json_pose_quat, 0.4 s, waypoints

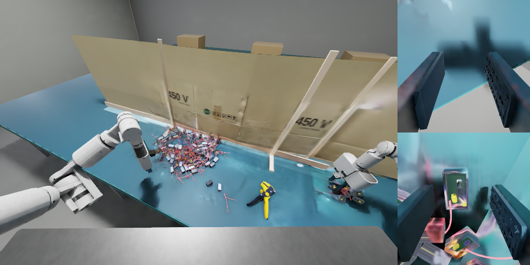R 414 -767 39, 2 -6 -100, 100 -6 2, 45. L 452 260 157, 1 0 -100, -85 -53 -1, 33. Base. Camera 57 2 768, 73 -1 -68, -1 -100 0
{"right": {"position": [0.414, -0.767, 0.039], "rotation": [0.029, 0.728, 0.685, -0.013], "gripper": 0.045}, "left": {"position": [0.452, 0.260, 0.157], "rotation": [0.002, -0.876, 0.482, -0.004], "gripper": 0.033}, "base": [0.000, 0.000, 0.000]}

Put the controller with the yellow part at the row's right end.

{"right": {"position": [0.413, -0.768, 0.022], "rotation": [0.028, 0.721, 0.693, -0.015], "gripper": 0.000}, "left": {"position": [0.452, 0.260, 0.156], "gripper": 0.034}}
